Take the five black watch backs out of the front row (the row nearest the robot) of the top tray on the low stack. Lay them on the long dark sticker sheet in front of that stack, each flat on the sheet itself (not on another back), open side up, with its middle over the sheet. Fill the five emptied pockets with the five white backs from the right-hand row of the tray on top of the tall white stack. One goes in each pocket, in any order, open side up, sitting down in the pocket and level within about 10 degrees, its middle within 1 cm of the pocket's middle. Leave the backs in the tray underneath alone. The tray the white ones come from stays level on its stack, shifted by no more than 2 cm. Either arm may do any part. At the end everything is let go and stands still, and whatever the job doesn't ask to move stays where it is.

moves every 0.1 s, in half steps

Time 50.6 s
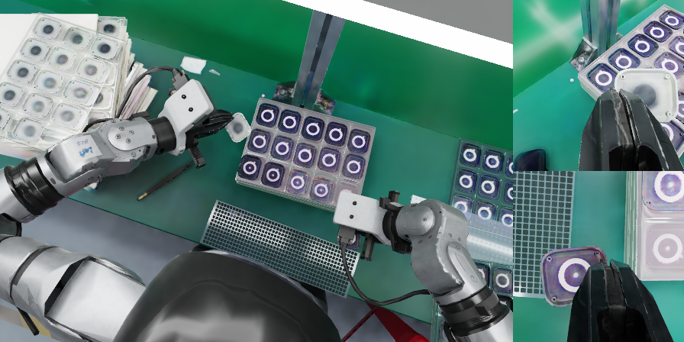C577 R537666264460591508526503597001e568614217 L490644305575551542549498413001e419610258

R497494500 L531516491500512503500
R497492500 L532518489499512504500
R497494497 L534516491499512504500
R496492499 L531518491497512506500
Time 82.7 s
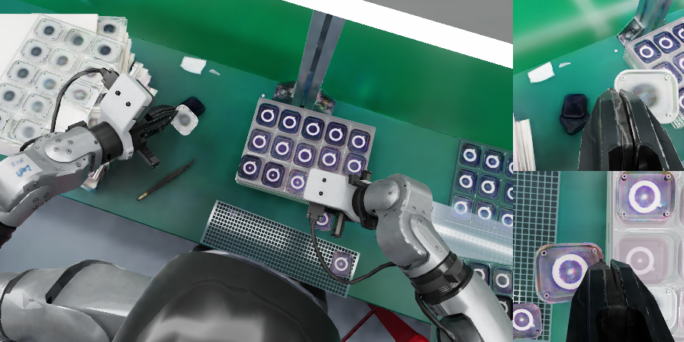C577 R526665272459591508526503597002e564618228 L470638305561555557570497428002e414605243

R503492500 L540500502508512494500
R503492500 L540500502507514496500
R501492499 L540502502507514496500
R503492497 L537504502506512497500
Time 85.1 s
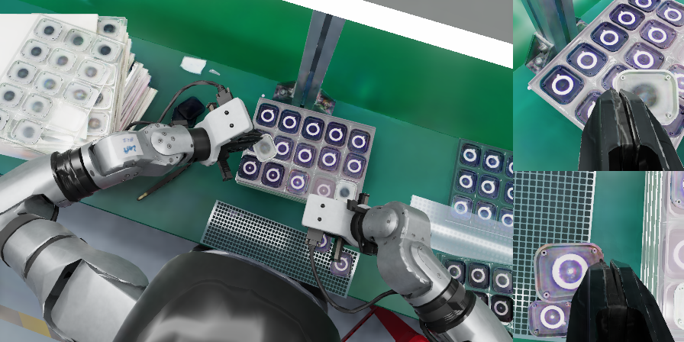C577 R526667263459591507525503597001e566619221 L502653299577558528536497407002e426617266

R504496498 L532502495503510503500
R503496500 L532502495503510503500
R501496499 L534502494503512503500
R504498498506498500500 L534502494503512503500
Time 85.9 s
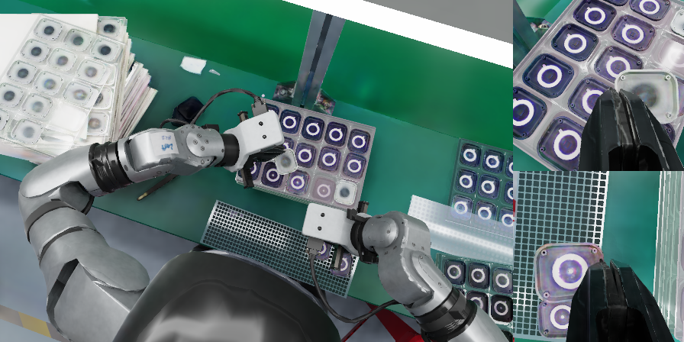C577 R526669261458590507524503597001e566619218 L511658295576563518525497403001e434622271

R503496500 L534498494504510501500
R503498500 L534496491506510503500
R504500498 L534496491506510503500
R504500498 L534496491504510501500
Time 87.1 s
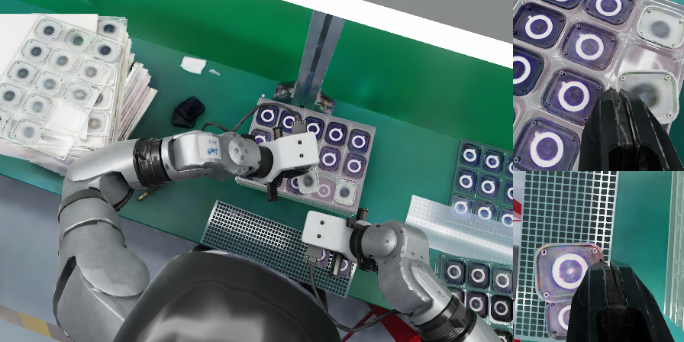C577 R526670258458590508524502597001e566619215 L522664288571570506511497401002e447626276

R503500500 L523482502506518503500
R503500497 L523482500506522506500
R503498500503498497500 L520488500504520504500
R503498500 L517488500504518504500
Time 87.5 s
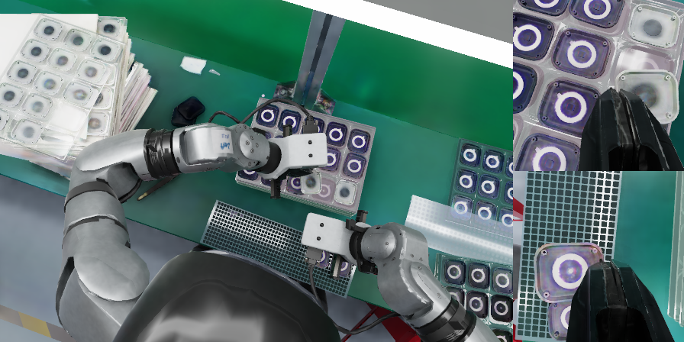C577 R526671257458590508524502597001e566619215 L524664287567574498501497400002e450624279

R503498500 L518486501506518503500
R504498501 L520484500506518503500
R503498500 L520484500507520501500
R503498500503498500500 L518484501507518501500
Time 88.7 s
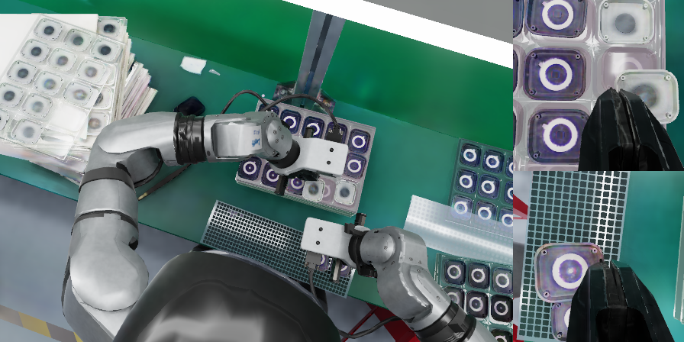C577 R525671256458590508522502597001e566619214 L526666284555582482476495403001e459618284

R503498503 L517478508507504493500
R503498503 L517476508507504493500
L517476508507504493500
L513484507506502494500
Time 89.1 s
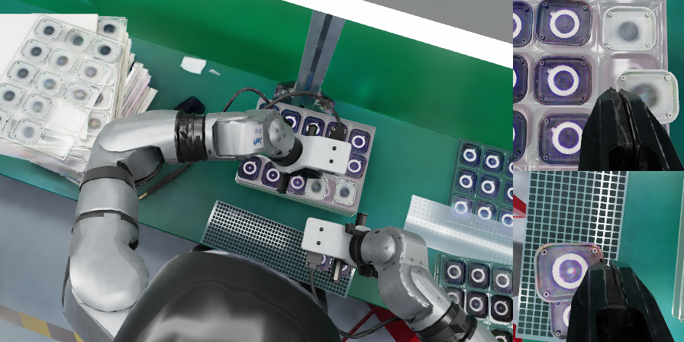C577 R526671256459591508522501598001e566619214 L527664285556581483475497403001e459618284

L509490503
L507492501
L504494501
L503496500
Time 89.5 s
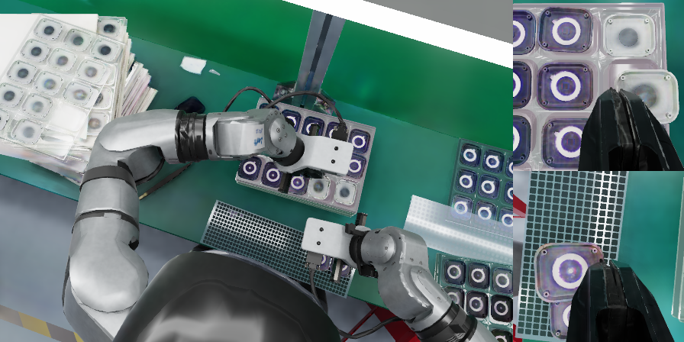C577 R526671256459591508522501598001e566619214 L528663285557581484474499403001e459617285

hold
hold
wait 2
R500512500 L504508501
R500524500 L511518500
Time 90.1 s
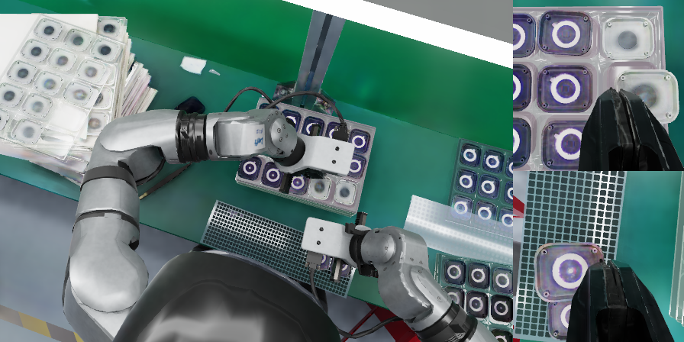C577 R526672257459591509522500598001e566619214 L529663284557580483474499404002e460618285

R500530500 L513522501
R498530496 L504526501
R498526496 L499526501
R500522494 L497522500
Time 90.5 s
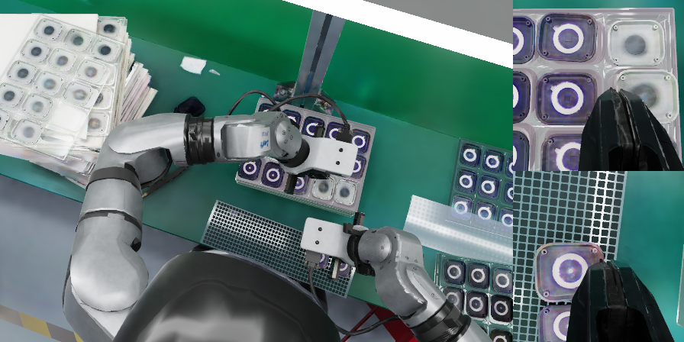C577 R526676257459591509522500598001e565621214 L531666285558580484474499403001e461619284

R498516496 L496518499
R497510494 L496514499
R497508494 L496510499
R497506494497500500514 L496508499499500501514
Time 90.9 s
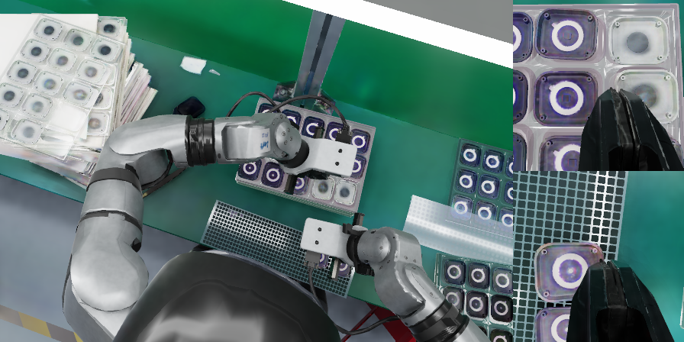C577 R526677257459591509522500598003e565621213 L531667285558580484474500403003e462620284

R497506494497500500510 L497508497499500501508
R497504494497500500506 L496508499
R500502497 L496506499
L497504497
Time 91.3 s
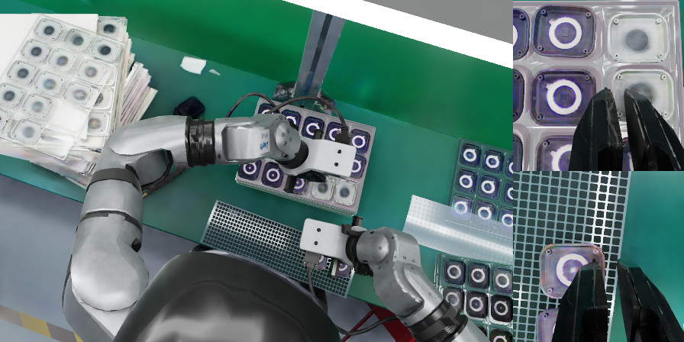C577 R526677257459591509522500598011e565621214 L530668285558580484474499403008e461620284

hold
hold
R499494499 L500494500
R499488499 L500488500
R497480500 L500480500
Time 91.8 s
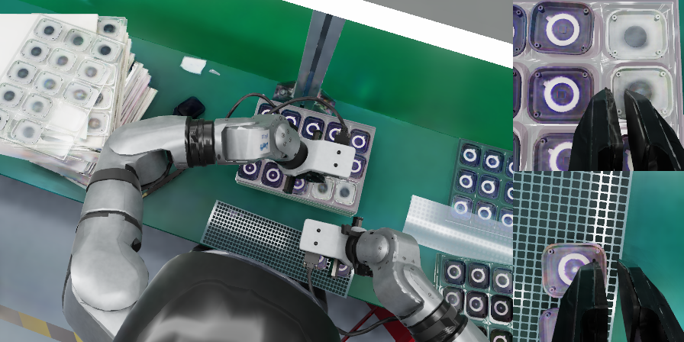C577 R526677256460591509522501598011e565621214 L530668285557581484474499403008e461620284

R499474501 L501472501
R500472503 L503468500
R500470503 L503468500
R499476504 L499470501498486490500
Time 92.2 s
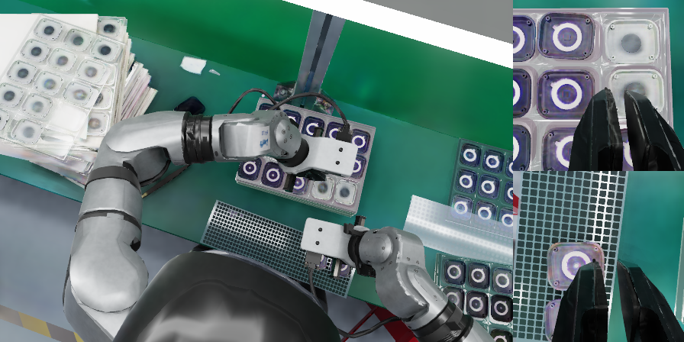C577 R526673257460591509522500598011e566620214 L530664285557581484474499403008e461618284

R497480506500502503500 L493472504497474483500
R497486506 L485472507495474482500
R497488509 L482468507500482486500
R496488510 L479470510501488490500
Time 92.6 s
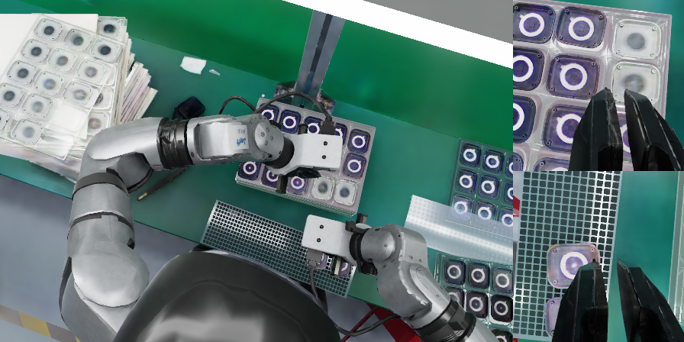C577 R526671258459591509523501597011e566619215 L526661286564576491488499401008e454621282

R496488510 L478472506500492492500
R496488510 L476474508500492492500
R496488510 L476474505498490490500
R496490510 L477474503498490490500
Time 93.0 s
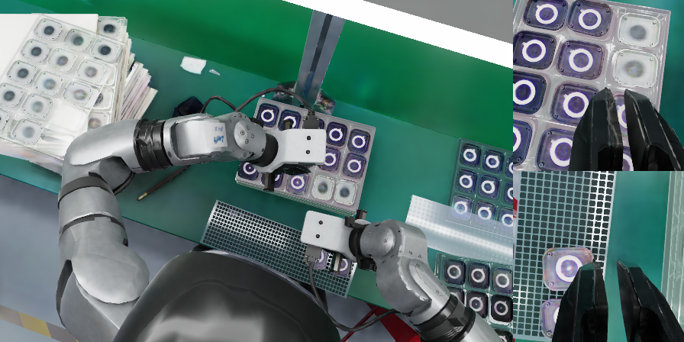C577 R526670259459591509523501597011e566619216 L521657287568574495494499400008e448620281

R497490509 L479474505500492492500
R497490511 L479476508500492492500
R499490513 L476478508500490492500
R499492513 L476478508500490492500
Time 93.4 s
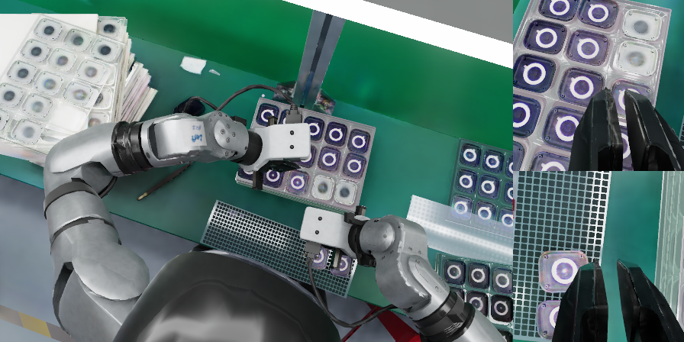C577 R525669260459591509522500597011e566619217 L517655288570572498498499400008e443619279

R499492513 L475478506500490492500
R497492511 L475478506500490492500
R497492511500502503500 L473478508501490493500
R497492511 L475476509503492491500
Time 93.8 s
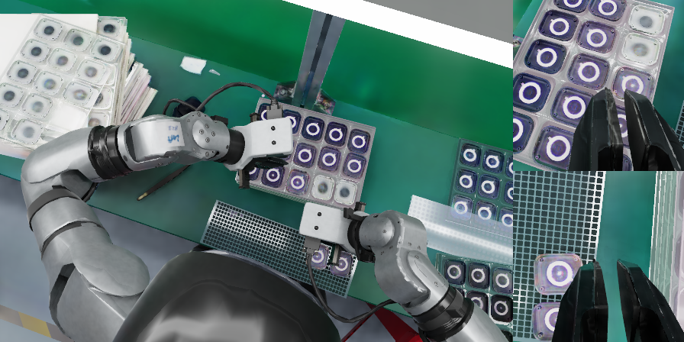C577 R525668262459591509523501597011e566619219 L512652289572569502505498400008e437618276

R499492513 L478478509501492493500
R497490514 L476480508500492492500e471496478
R499492513 L475480506500490492500e473496477
R499492513 L472480509503490491500
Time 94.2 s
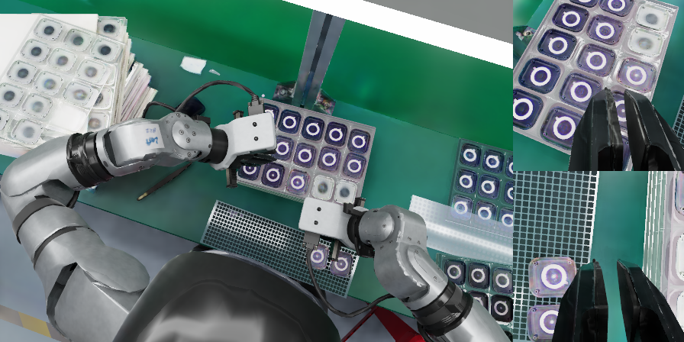C577 R525668263459591509523501597011e565619220 L507651290574567506510498401008e432617273

R499492513 L472478512504490493500
R497490514 L473478510503490491500
R497492514 L472478509501490493500
R499492513 L473478510503490491500
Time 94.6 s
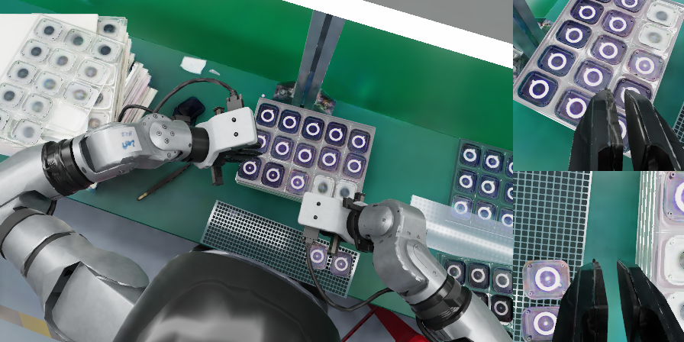C577 R524667265459591509523501597011e565619222 L501648292575565512517499401008e426614268

R499492510501502501500 L478480509501492493500
R497492511 L478480509503492491500
R496492513 L475480509501492493500
R496490516 L472480509503490494500
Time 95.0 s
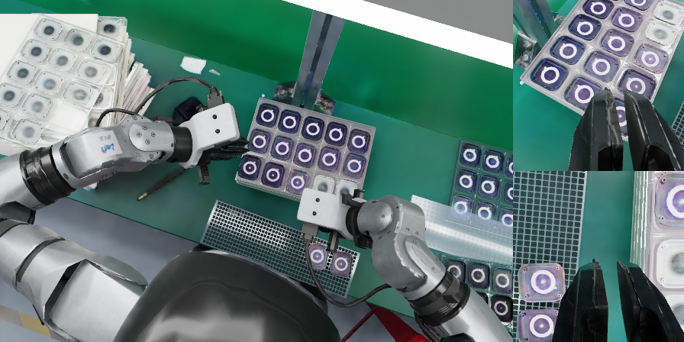C577 R524666267459591510524500597011e565619223 L496647293576563517523498403008e422610263

R500492514 L472478512504490493500
R499492513 L472478512504490493500
R497492514 L473476513504490493500
R497492514 L472476515506490494500
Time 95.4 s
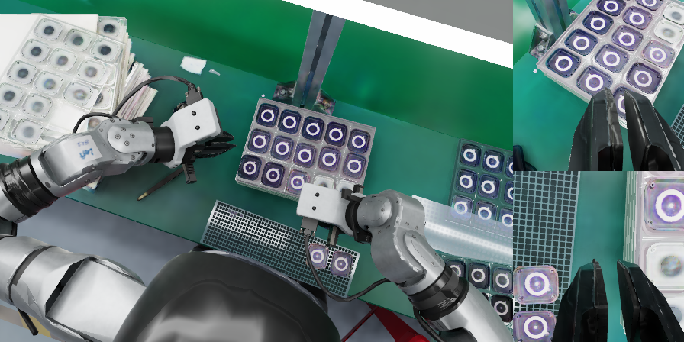C577 R524666268459591510524500597011e564619225 L490645295576561522529498404008e419608258

R499492513 L475480512506492494500
R497492511 L472482512506490494500
R497492511 L471482513506490497500
R497494511500502503500 L469484512503490497500
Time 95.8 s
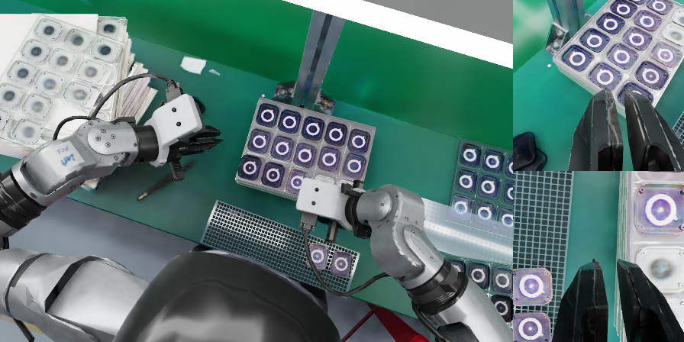C577 R524665270459591510524500597011e564619226 L486642296577558527534498406008e417608253

R499494513 L468486511503490497500
R497492514 L465490511501488499500
R498490517 L463490512503488500500
R496490516 L465490511503488500500
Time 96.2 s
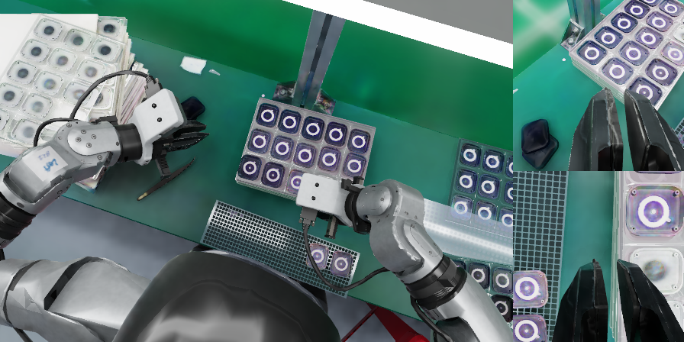C577 R523665271458590510525501597011e563619227 L481640297576556532540498408008e415609248

R497490514 L468492508501490499500
R496490513 L468492508500490500500
R497490514 L466492506500490500500
R497490514 L461494509500488500500
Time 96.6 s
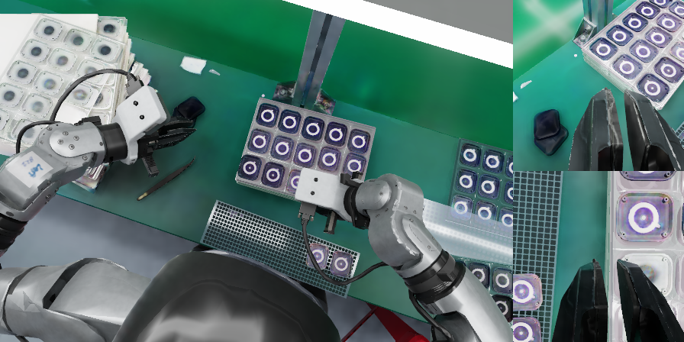C577 R523664273458590510525501597011e563619229 L476639299575555537545499411008e415610244

R499492513 L461494509500486500500
R496492513 L462494511500486503500
R496492516 L461494509499486501500
R497492514 L461494509499488501500
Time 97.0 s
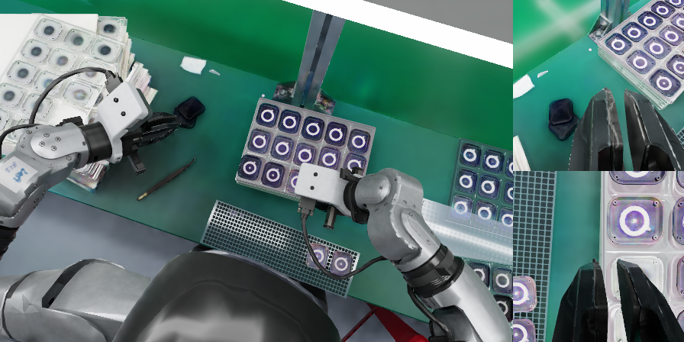C577 R523664275458590510525501597011e562619231 L470637300572555543552499415008e415610240

R499492513 L465494508497488500500
R497492511501502501500 L465496508499488501500
R496490513 L463496506497488503500
R496490516 L461496507497488503500
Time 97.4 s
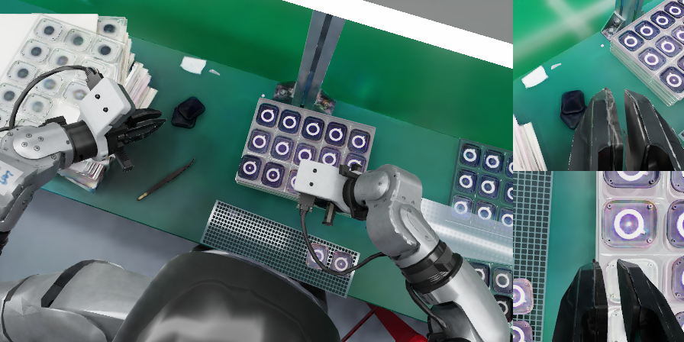C577 R523664276458590510525501597011e562618232 L464636302569555547557499418008e414610238

R498490517 L459496508497486503500
R499490516 L459496508497486503500
R497490514 L459496508496486504500
R497490514 L459496508496486504500
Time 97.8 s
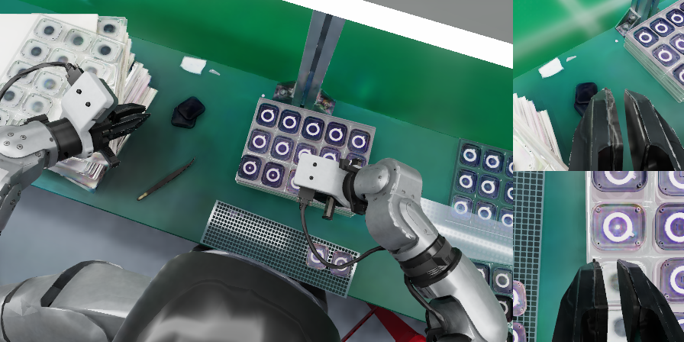C577 R523663278458590511526501597011e561618233 L459634303565556552562500422008e414609236

R496492513 L462496505496488502500
R496492513 L462496505496488502500
R496490516 L461496507494488503500
R496490516 L459496508496486504500
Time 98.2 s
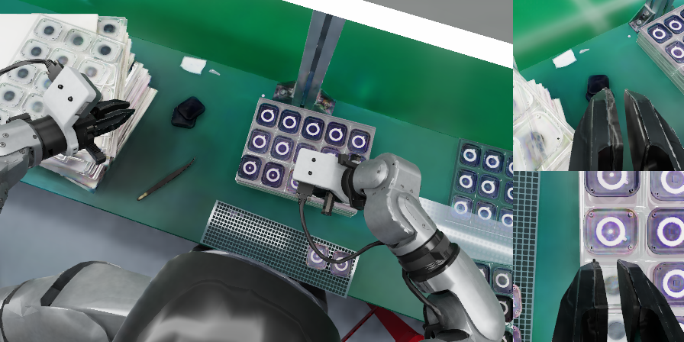C577 R522663280458590510526501597011e560618234 L454633304562557554566499425008e414608235

R497492514 L459496508496486504500
R497492514 L461494507496488504500
R496490516 L458496507493488504500e497478497
R496490516 L458494507493488504500
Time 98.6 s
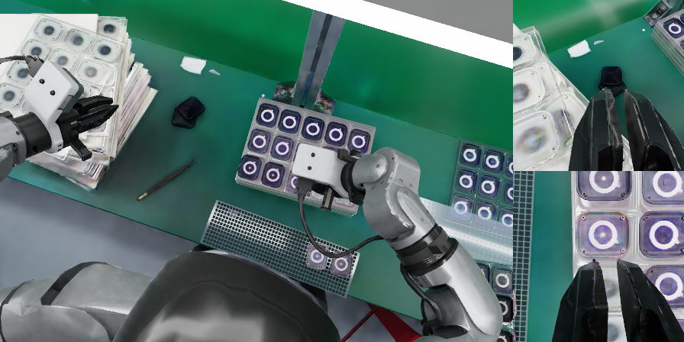C577 R522662282458590510526501597011e560617236 L447633305556560557572499430008e414607235

R497490514 L465494508494490503500
R497492514501502501500 L468492508497490503500
R496492516 L463494506494488503500
R496492516 L461494507493488504500
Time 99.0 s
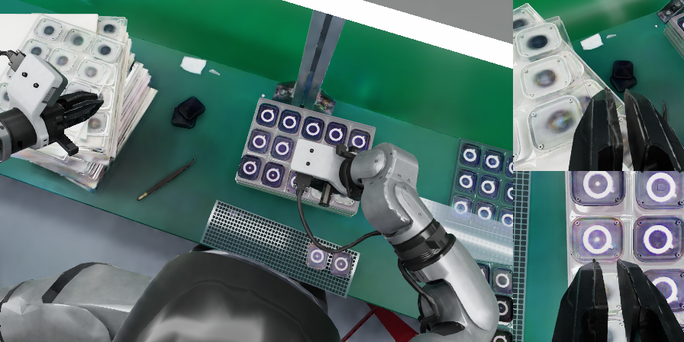C577 R521662283458590510527501596011e559617237 L442631307552562559575499434008e413604235

R498492517 L462494508493488504500
R497492514 L463496506494490506500
R497492514 L468496505496490504500
R497492514 L468496505496492504500
